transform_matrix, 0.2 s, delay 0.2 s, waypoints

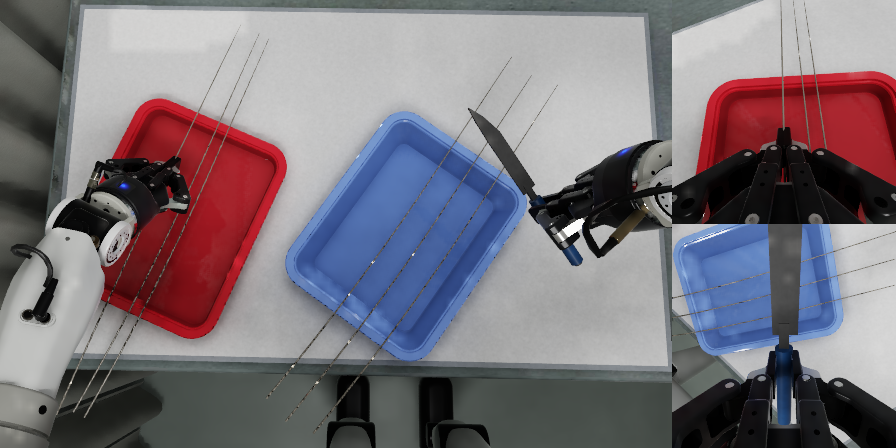R 400 -119 236, 3 27 -96, 66 -73 -18, 15. L 493 366 61, 61 -21 -76, -41 -91 -8, 3. Camera 290 113 837, 15 1 -99, 2 -100 -1
right matrix: 0.748 0.663 0.030 0.400 0.632 -0.727 0.268 -0.119 0.200 -0.182 -0.963 0.236; gripper: 0.015
left matrix: 0.677 -0.408 0.613 0.493 -0.358 -0.910 -0.209 0.366 0.643 -0.078 -0.762 0.061; gripper: 0.003

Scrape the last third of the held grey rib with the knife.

right matrix: 0.744 0.667 0.038 0.386 0.636 -0.724 0.267 -0.090 0.206 -0.175 -0.963 0.239; gripper: 0.000
left matrix: 0.680 -0.403 0.612 0.495 -0.356 -0.912 -0.205 0.371 0.641 -0.079 -0.764 0.032; gripper: 0.000
